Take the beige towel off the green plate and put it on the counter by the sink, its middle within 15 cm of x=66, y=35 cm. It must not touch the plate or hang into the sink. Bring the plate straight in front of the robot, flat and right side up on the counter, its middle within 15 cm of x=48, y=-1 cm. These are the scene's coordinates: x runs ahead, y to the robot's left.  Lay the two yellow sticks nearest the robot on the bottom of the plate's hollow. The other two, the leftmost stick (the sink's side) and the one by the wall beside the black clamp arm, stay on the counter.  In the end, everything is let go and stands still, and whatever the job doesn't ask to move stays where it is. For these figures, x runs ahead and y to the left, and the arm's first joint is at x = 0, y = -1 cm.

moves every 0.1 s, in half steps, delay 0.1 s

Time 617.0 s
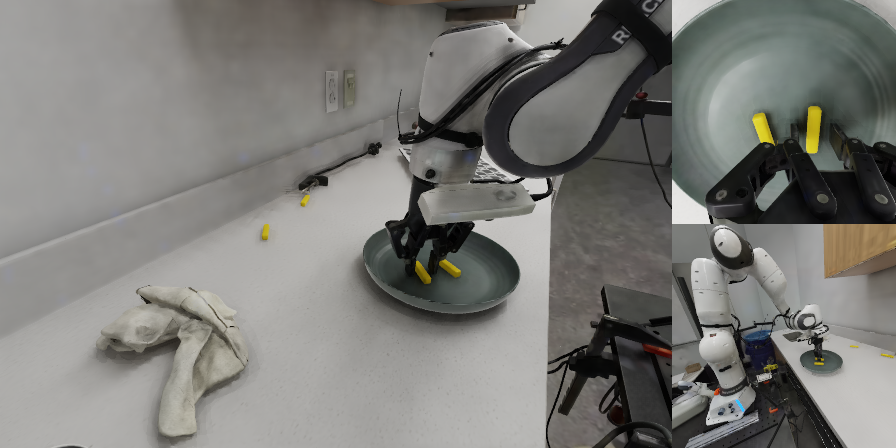C527 R537585367498600509402500481038e617444320

R501462499
R503424494
R520380483
R539352476
R558356469
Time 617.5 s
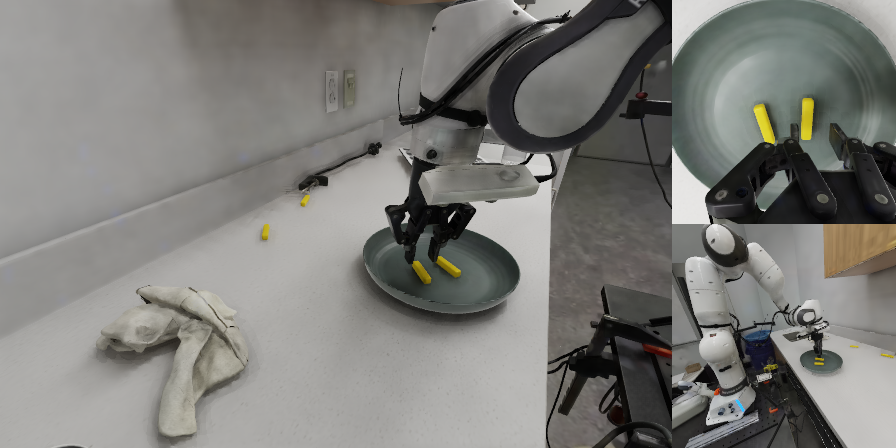C527 R537576367497600508402499482038e623442318

R571372467
R562422470
R549462479
R532492489504504496500
R521506495503504494500
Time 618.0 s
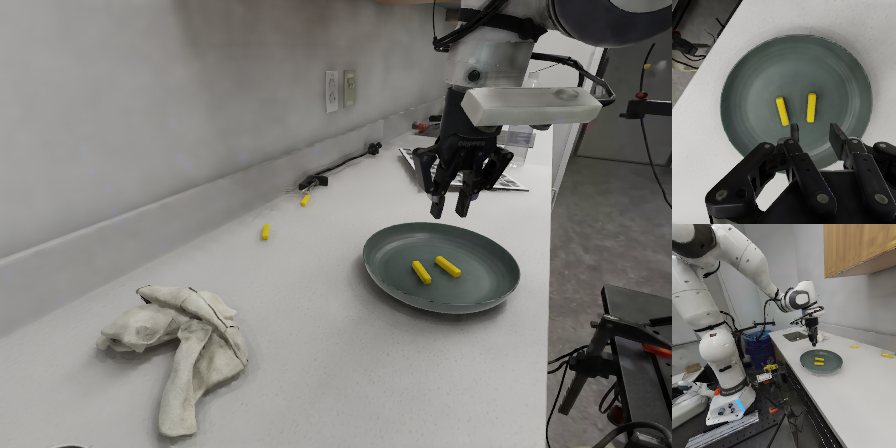C527 R543556363496600507402497480038e641437313

R515508498503504494500
R513506501504504496500
R510504501504504496500
R506502500
hold
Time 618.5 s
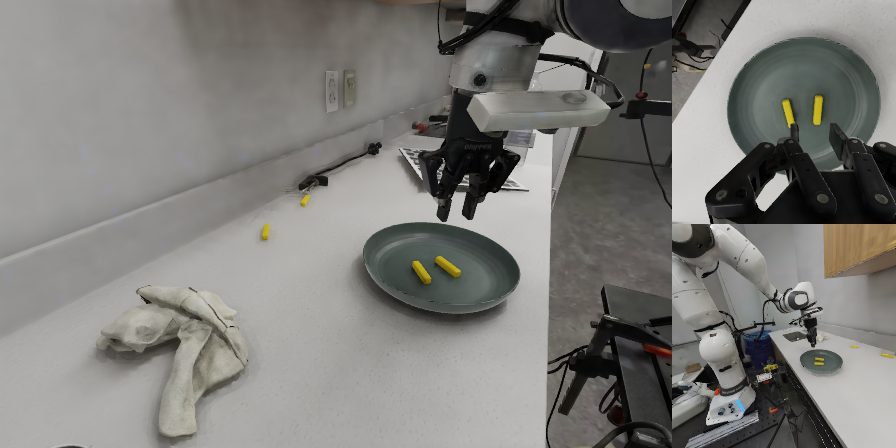C527 R545557362498600508402499481038e642437312

hold
hold
hold
hold
hold
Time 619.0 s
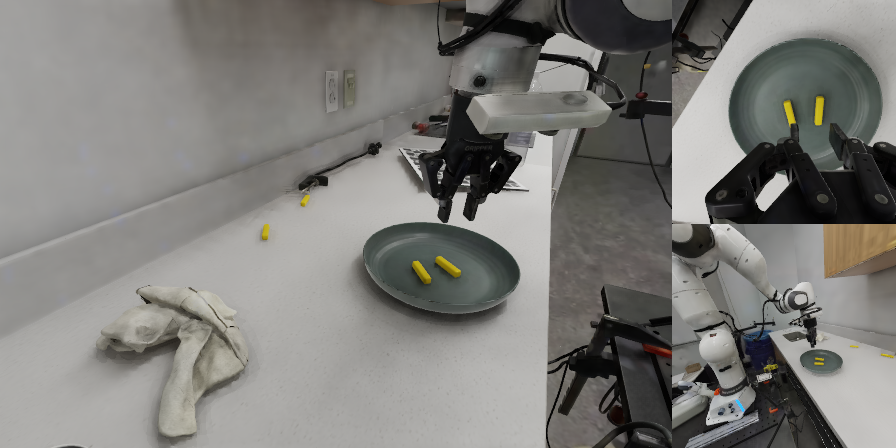C527 R546558362499600509402500482038e642437312

hold
hold
hold
hold
hold
